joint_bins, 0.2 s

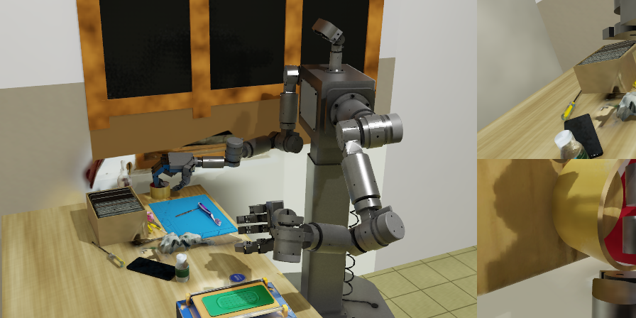R joints -87 97 -126 83 77 32 84, 596 -237 43, 27 2 -96, -88 40 -24, 31, tips -59 -70 134, -65 -107 130, -41 -124 129, -6 -90 64. L joints -83 -45 -129 90 -114 -124 -11, 377 433 175, 95 2 -32, 2 -100 0, 128, tips -62 47 147, -94 190 126, -73 217 120, -11 105 32. Camera 530 1773 889, -10 -93 -34, -99 11 0

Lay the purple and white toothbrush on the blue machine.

124 127 128 138 135 127 120 85 128 130 130 127 125 130 127 125 130 128 128 128 128 128 128 128 128 128 128 254 128 128 128 128 128 128 128 128 128 128 128 128
